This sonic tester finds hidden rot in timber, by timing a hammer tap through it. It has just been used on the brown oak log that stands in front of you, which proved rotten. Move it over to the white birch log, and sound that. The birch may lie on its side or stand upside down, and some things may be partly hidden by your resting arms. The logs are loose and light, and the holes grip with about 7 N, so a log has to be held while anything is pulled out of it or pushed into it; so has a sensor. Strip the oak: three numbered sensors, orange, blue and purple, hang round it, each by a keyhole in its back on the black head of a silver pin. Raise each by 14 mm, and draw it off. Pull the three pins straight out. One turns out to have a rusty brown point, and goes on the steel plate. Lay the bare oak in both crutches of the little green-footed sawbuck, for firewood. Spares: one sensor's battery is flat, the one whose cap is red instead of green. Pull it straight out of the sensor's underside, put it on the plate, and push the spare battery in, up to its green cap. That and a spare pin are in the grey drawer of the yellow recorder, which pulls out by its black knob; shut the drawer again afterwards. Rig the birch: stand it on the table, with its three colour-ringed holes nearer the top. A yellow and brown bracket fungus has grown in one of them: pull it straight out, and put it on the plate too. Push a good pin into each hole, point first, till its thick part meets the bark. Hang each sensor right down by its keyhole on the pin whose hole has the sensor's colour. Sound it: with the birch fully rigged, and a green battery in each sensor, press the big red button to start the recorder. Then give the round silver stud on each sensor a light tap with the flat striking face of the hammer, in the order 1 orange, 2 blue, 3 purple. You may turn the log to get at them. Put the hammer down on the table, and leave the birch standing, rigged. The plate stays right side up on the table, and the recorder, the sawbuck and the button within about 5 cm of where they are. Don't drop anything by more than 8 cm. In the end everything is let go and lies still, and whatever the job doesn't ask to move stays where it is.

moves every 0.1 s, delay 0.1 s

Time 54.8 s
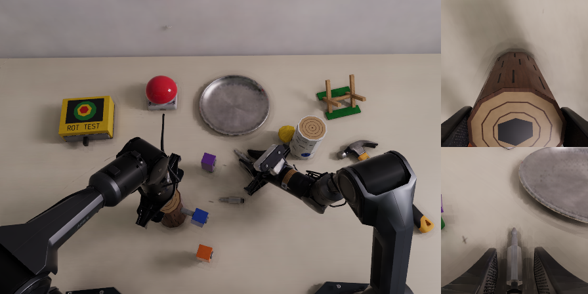C565 R521717344433544559566500575029 L474691305499600499536501593070

R502484491500499500525 L497488499
R500475483499498500525 L497487499
R492479471499495500513 L498489499
R484486464498493500500 L498490499
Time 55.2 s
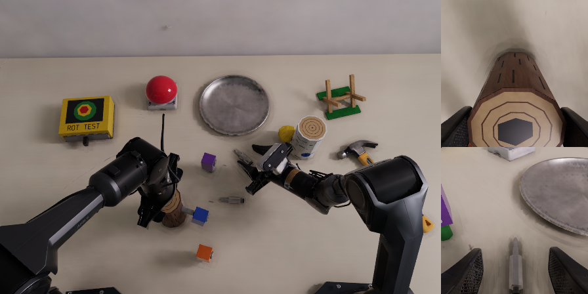C565 R521709341431542560566500576054 L474691305499600499534501594070

R480491460498491500500 L498493499
R480492459499491500500 L498497500
R481491458500491501500 L498500500
R481490458500491502500 L498504500
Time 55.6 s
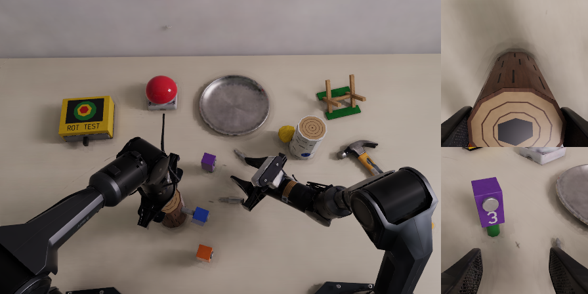C565 R515707327426543551557501582054 L474691304499600499534501594070

R487491471501494502500 L497503499
R489491471501494501500 L498502499
R489491466501493501500 L498503500
R488490459501492501500 L498503500
